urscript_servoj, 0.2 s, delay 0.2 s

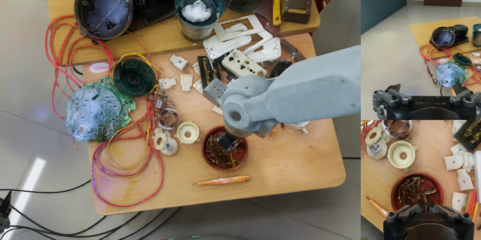R joints 31 61 -108 98 121 -33 27, 369 -145 29, -1 0 -100, 65 -76 -1, 6. L joints 108 -78 -74 -135 -15 34 41, 300 347 249, 79 -18 -59, -25 -97 -4, 104. Camera 132 8 1073, 28 -4 -96, -14 -99 0
servoj([0.5421, 1.0669, -1.8884, 1.7142, 2.1127, -0.5755, 0.4788]) # right
rq_move(241) # right
servoj([1.8849, -1.3591, -1.2854, -2.3608, -0.2635, 0.5883, 0.7155]) # left
rq_move(0) # left

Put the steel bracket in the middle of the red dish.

servoj([0.5433, 1.0689, -1.8898, 1.7124, 2.1137, -0.5756, 0.4780]) # right
rq_move(213) # right
